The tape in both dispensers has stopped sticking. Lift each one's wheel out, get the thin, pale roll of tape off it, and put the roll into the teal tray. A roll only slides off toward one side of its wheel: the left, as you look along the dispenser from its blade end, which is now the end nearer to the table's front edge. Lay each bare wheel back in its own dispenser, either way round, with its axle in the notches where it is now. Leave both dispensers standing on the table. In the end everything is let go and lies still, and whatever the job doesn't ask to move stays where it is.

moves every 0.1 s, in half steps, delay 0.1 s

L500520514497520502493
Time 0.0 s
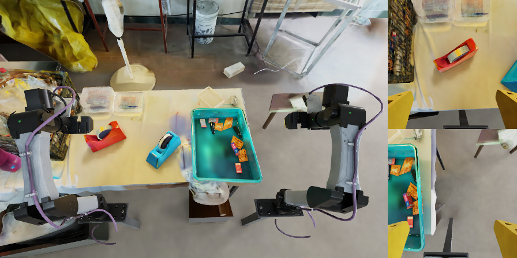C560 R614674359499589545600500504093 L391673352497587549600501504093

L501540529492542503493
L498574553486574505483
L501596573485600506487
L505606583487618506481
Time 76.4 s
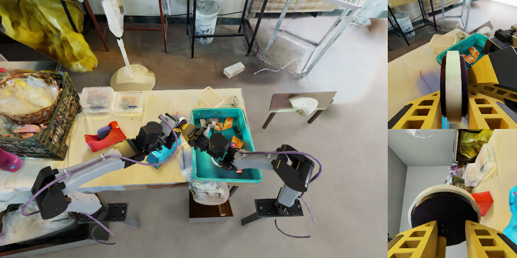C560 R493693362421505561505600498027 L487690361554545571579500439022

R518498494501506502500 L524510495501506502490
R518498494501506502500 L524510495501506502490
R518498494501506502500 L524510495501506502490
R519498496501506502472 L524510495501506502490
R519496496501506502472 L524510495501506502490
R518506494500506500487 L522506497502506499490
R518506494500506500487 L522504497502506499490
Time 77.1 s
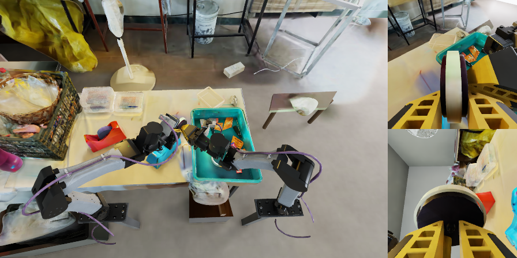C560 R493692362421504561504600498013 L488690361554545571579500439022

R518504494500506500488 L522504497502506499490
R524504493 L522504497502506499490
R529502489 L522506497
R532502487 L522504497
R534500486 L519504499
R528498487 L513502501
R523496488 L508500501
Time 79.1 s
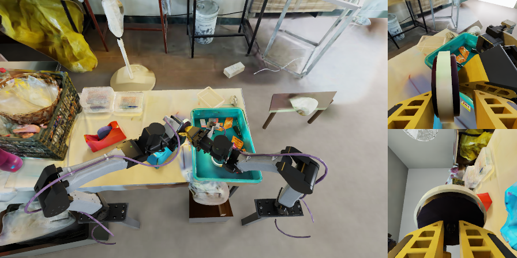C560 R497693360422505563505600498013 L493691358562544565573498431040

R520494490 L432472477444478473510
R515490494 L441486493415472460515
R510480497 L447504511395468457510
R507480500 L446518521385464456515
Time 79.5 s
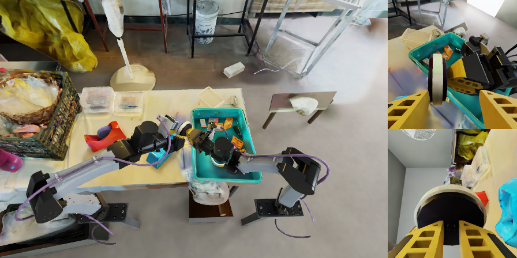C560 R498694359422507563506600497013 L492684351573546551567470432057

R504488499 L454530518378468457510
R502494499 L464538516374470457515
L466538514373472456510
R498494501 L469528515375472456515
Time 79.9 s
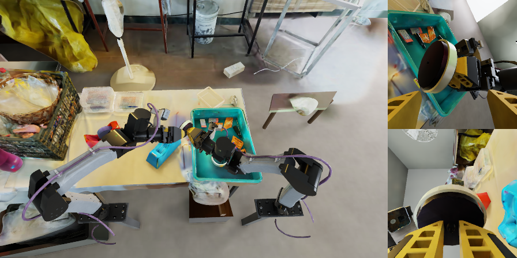C560 R499693359423505564505600498013 L491684350584547529555424464076

R498496501 L473520517377472455510
R497496500 L476520522396472464510
R499496498 L476526525411474472505
L473526531439474487500
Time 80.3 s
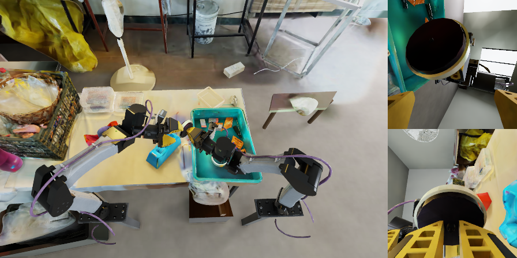C560 R499692359423504564504600498013 L492683347594533506532407516092

L471522538462474498500
L470524544476474505500
L469532546483472510500
L468536548485472513500
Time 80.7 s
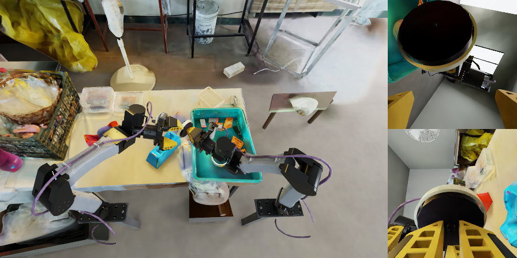C560 R499692359423504564504600498013 L492681346596528501527407525092

L466540549486472515500
L470538544488474514500
L480536531489478515500
L488530521492484513500
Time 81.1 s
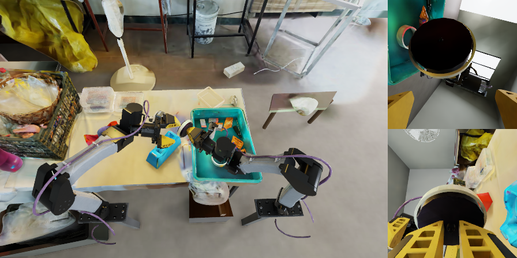C560 R499692359423504564504600498013 L489682350595529506526408530092

L492520513497488510500
L494510509499492506500
L497502507
hold
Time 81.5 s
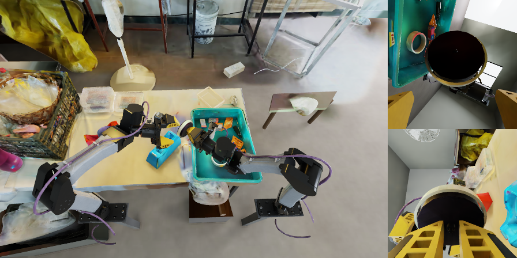C560 R499692359423504564504600498013 L488686352593535511529411535092

L500496500
L502494499
L502494499
L502494499
L502494499
L502494499
L502494499
L502494499
L502494499
L502494499
L502494499
L502494499
L519500506
L538506512
L551516530
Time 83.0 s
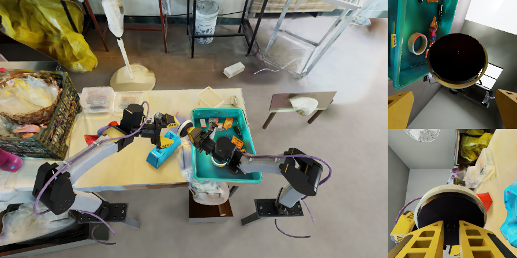C560 R499692359423504564504600498013 L488687352593535511529411536092

L560520543
L554512552506498498500
R496498498 L549508551508498497500
R494494495 L533504536506498498500
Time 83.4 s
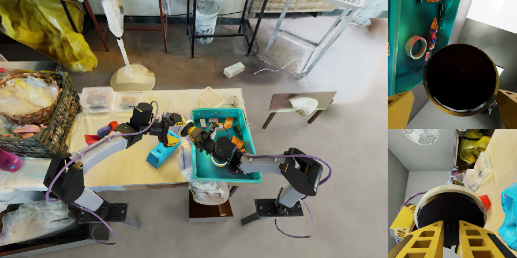C560 R500693360425505565505600498013 L496691357593535509530412536092

R494494495 L521502522
R496494498 L514494512
R497494500 L511492509
R500494503 L511492509
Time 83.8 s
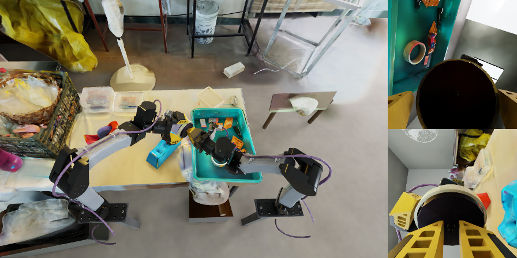C560 R499693359423505564505600498013 L498693360593535510529412536092

R500494503 L511492509
R500496503 L510492507
R500496503 L506494505
R500496503 L502498503
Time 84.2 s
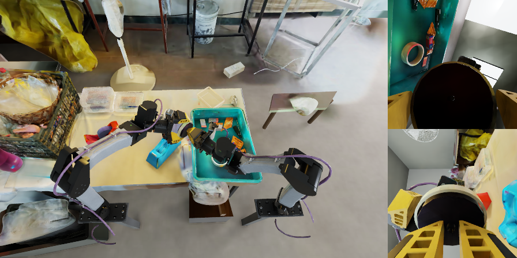C560 R499692359423505564504600498013 L499692361593535511529411535092

R500496503
R500498503
hold
hold
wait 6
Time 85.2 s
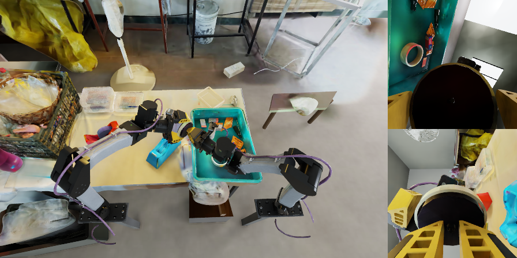C560 R499692359423504564504600498013 L499692361593534511529411535092

hold
hold
L500500500500500500484
L500500500500500500484
L500500500500500500490
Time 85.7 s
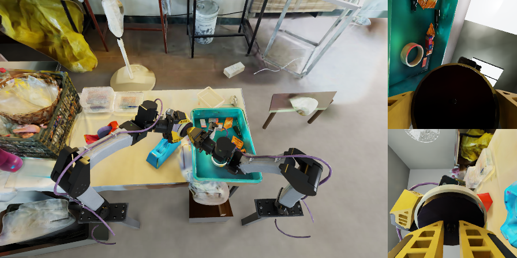C560 R499692359423504564504600499013 L499692361593535512529411535085

L500500500500500500492
L500500500500500500492
L500500500500500500492
R508502494 L495500503
R515502487 L490500510
R530502476 L483500514
R545504463 L480500517
R557494449 L477500519
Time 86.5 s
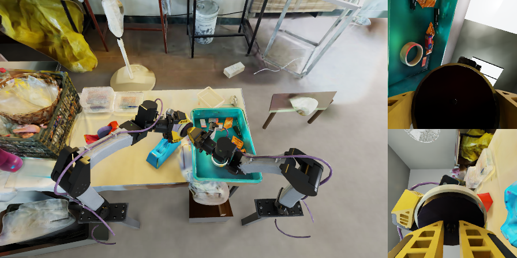C560 R501691357423503563503600499013 L500691360594533508529411535085

R566488448 L473504527501494502490
R587474436 L485520538516492518490
R599464425497502495490 L515534524528500532490
R615466413493504490490 L556554509548512554490
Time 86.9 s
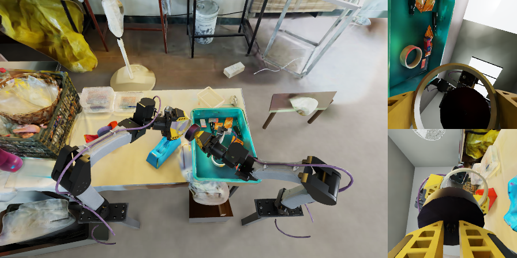C560 R511681347421497562498600502013 L499691365593535513531409529084

R620476410492506486490 L578576499561520572490
R614498416489506481490 L582596498570522585490
R605522427487508475490 L574608504575520594490
R578550451485508469490 L561614510578516599490
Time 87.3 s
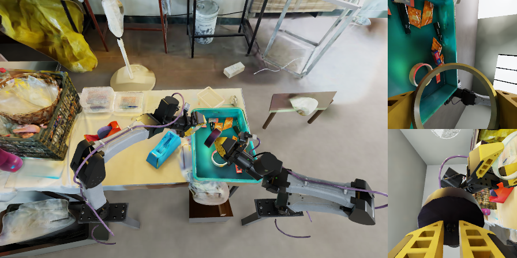C560 R530663331421488560489599504013 L518697364581556518558419493084

R557568469486508466490 L554610518582516601490
R530578491487510465490 L550612521583516603490
R516570501489508471490 L547616525583516603490
R506560505493508476490 L532632534571512592490
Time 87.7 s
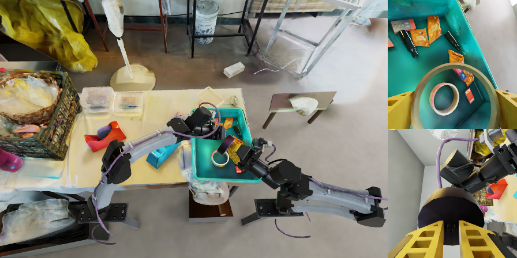C560 R537664326421494561494600502013 L534709365560571536579452462084

R505548507494506482490 L516646540558508581490
R506540505495506486490 L490650544539502561490
R505536504496504488490 L479640550526498543490
R504534502496504488490 L478608545514498527490
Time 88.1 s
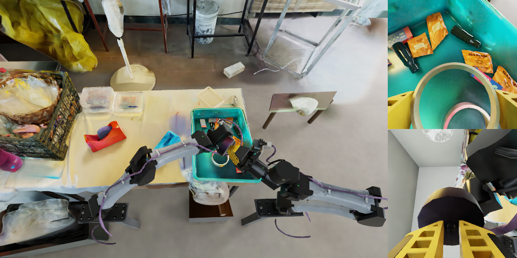C560 R537667327422500563500600500013 L542733368538577552585494448084

R501528502497502492490 L487584541510498515490
R500524500498500494490 L486558532507496510490
R501516502 L483534527505496507490
R500506500 L483516522505496507490
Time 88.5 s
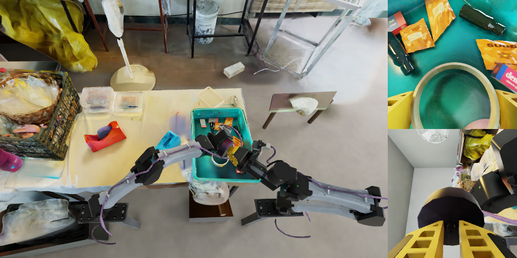C560 R537671327423504563504600499013 L542742371535577554585498447084

R500498500 L484512519505496507490
R500496500 L480514517503496508490
L480514517503496508490
L482514516502498506490
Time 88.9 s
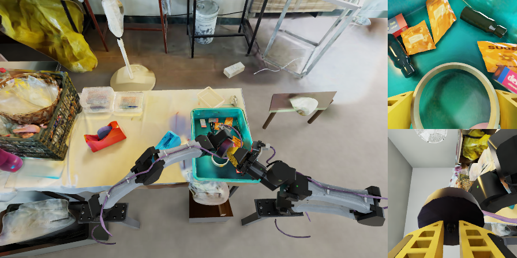C560 R537672327423504563505600499013 L542742372535576555585498448084

L485514510
L490516503
L494516495
R499496498 L497514492
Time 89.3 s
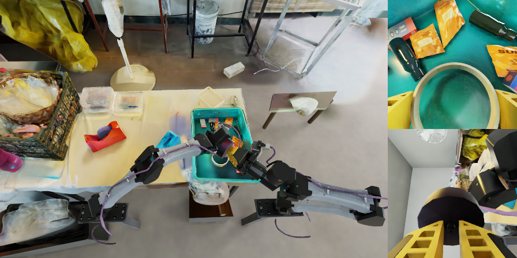C560 R537672327423504563505600499013 L540743374534575556586500449084

R499496498 L501506494
R500496500 L501504494
R500496500 L501502494
R500494500 L502502496
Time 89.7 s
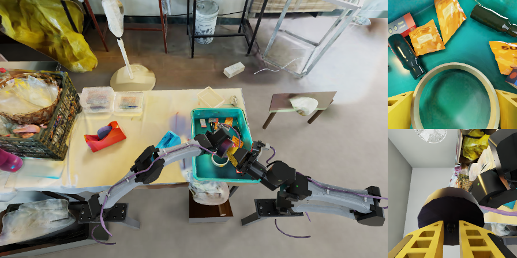C560 R537672327423505563505600499013 L540744374533576556586501449084

R500494500
R500494500
R500496500
hold
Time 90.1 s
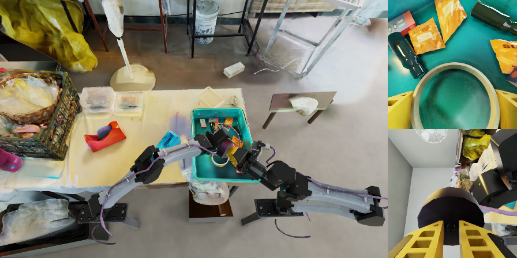C560 R537672327423504563504600499013 L539744374533576556586501449084

hold
hold
hold
hold
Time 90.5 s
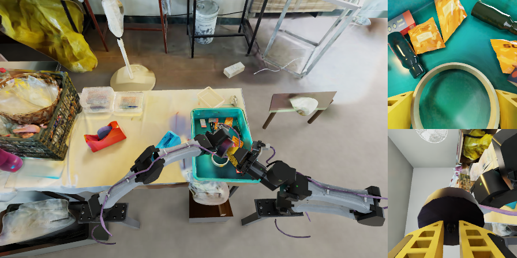C560 R537671327423504563504600499013 L539744374533576556586501449084

L502496499
L502496499
L502496499
L500496500500500500514
L500496500500500500509
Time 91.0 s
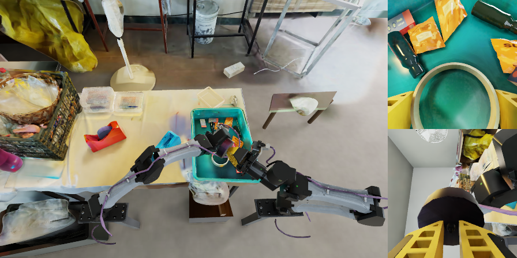C560 R537671327423504563504600499013 L539745374532576556586501449085

L500496500500500500507
hold
hold
hold
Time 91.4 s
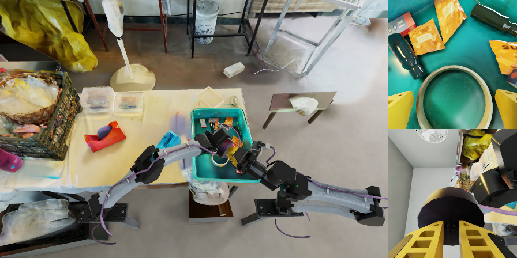C560 R537671327423504563504600499013 L540744374533576556586501449092

L494474492
L490448483
L474402470502500499500
L461352459505500494500
L426318447513504488491
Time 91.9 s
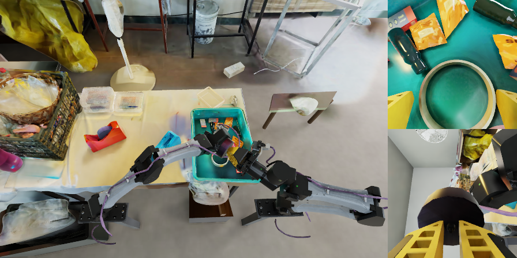C560 R537671327423504563504600499013 L537743372530578555586503448092

L404296445520506480491
L382304449527508473485
L383318460534510466490
R483508514 L378338464537510466485
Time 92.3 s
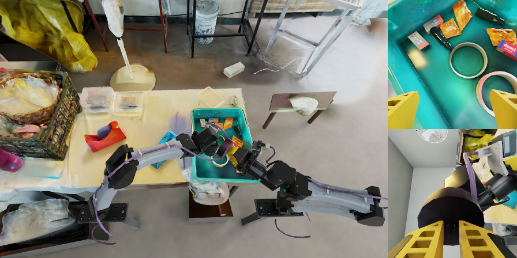C560 R537671327423504563504600499013 L520721361534575556584503445077

R466518529 L376346468537512466490
R440530550 L373346470537512466485
R414548562 L371344464537514466490
R401548568 L396358464536514467482
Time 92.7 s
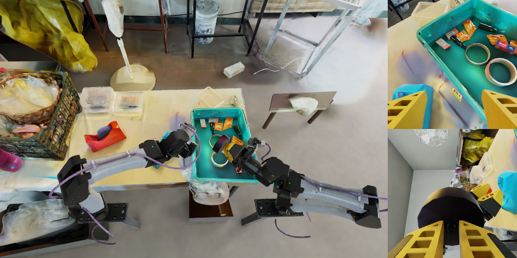C560 R530677335425507565507600498013 L494700353546561565581502441055

R398534568503494508490 L418378465532516470487
R399512569506494515490 L473430483522514479490
R396490572510494520490 L513472494513510488500
R395474573512496523490 L526494499509508491500
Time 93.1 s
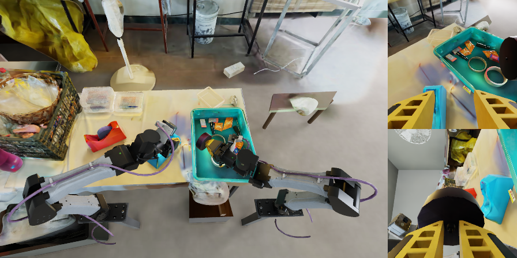C560 R517692345425515564514599493013 L485686350554548569579501438041

R396474572511496522490 L520496500507506493500
R416476558510496520490 L512486496506506491500
R435480546509496516490 L509484496506504491500
R460476526506498513490 L508484494506504491500
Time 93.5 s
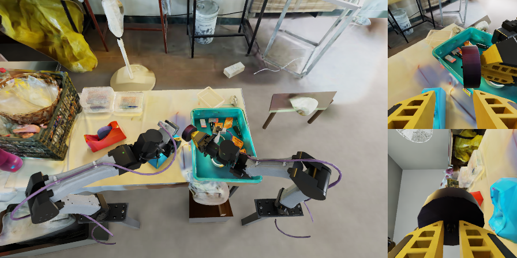C560 R503695356424510564509599495013 L487688351554548569578502438040

R473474514505498511490 L508484494506504491500
R482474506504498509490 L507488495504504492500
R485480506503498508490 L504490495503504493500
R485484506502500506490 L501490494
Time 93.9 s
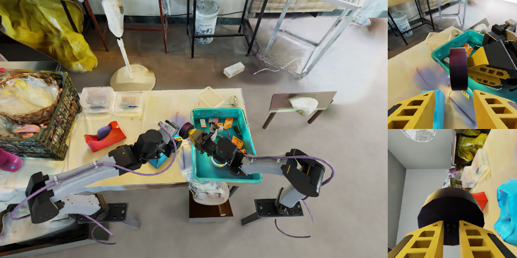C560 R501694358423507564506600497013 L488687351555546569578501437040

R485484506 L499490496
R489488505 L498490497
R494494502 L496490498
L496492498
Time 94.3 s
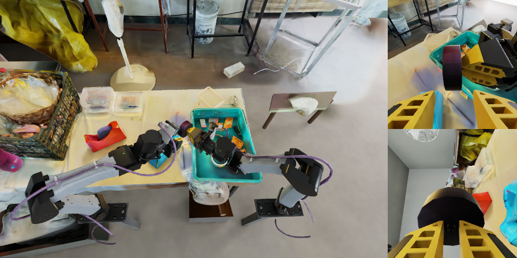C560 R499692359423504563504600498013 L488687351557545569577500436040

L497498500
hold
L498504501
hold
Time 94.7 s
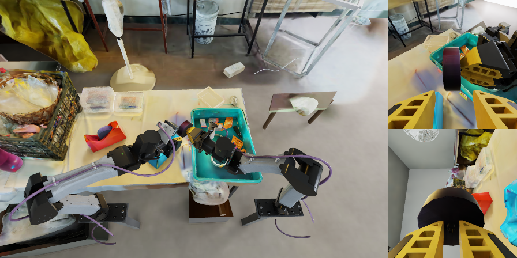C560 R499692359423504563504600498013 L488686351557544569577500436040

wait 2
L512508516
L525514531
L535520542
L540526550
L529508541
